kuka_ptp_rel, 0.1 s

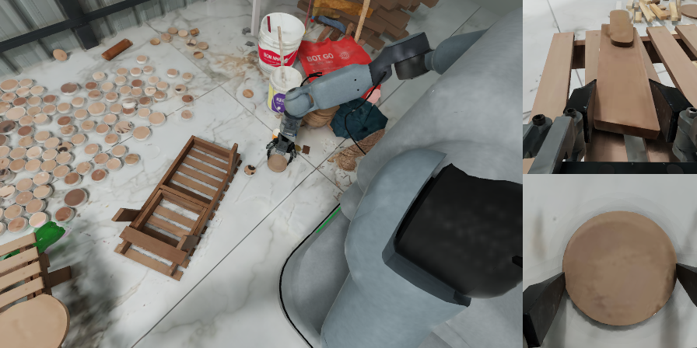R joints -22 58 -56 66 -11 1 -51, 344 -123 11, -16 26 -95, 87 50 0, 87. L joints 84 -58 -65 -58 -51 -6 -17, 187 894 187, 32 87 -38, 94 -35 0, 42. Camera 84 395 933, 25 -40 -88, -69 -71 13

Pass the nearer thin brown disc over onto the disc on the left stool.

R: PTP_REL {A1 0.75, A2 -0.23, A3 0.28, A4 1.24, A5 0.32, A6 -0.90, A7 -0.99}
R: GRIP(74.9)
L: PTP_REL {A1 0.00, A2 -0.02, A3 -0.06, A4 -0.16, A5 -0.04, A6 0.12, A7 -0.19}
L: GRIP(66.9)
